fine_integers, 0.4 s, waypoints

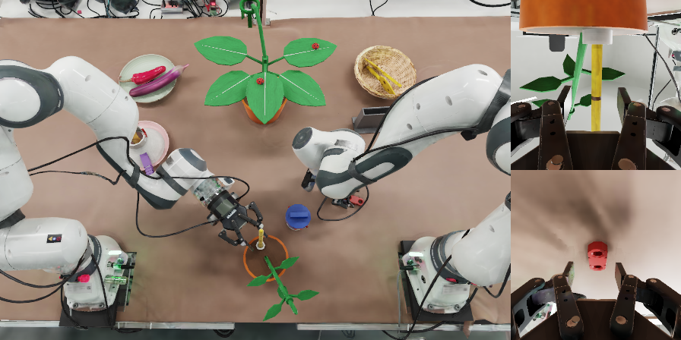R 196 -300 33, -24 -59 -77, 93 -37 0, 53. L 35 18 157, -71 -70 -9, 71 -71 -1, 46. Camera -84 17 1053, 35 1 -94, 0 -100 -1
19578,-29981,3337,21929,14843,-7884,5321,3521,1800,15697,18455,7765,-17013,4581

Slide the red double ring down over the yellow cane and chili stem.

19673,-30362,2191,21854,14830,-7913,5266,4876,2974,16100,18453,7780,-17026,4549
